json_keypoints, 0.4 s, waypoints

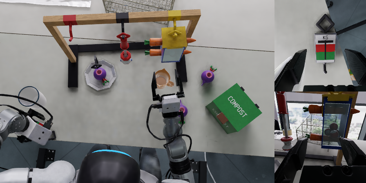R 336 -104 182, 96 21 19, 21 -98 5, 58. L 143 307 48, -2 -7 -100, -92 38 -1, 67. Camera 86 -43 927, 24 2 -97, 10 -100 0
{"right": {"points": [221.0, -129.5, 159.5, 327.8, -65.9, 180.4, 344.1, -141.7, 184.1]}, "left": {"points": [145.0, 315.0, 167.9, 102.8, 324.0, 47.7, 183.3, 290.4, 48.5]}}

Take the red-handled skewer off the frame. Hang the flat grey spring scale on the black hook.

{"right": {"points": [202.4, -94.9, 151.5, 299.7, -26.3, 183.6, 318.9, -79.9, 189.1]}, "left": {"points": [144.9, 314.8, 167.8, 102.3, 324.0, 47.6, 183.6, 290.1, 48.5]}}
